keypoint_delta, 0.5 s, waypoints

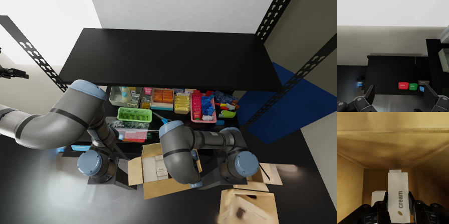R 147 1291 253, 33 94 5, 15 0 -99, 37. L -747 601 552, 0 88 48, 100 0 0, 88. Camera 1015, 2 86 51, 100 -2 0

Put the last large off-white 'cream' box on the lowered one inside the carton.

R520517504508500464496500536
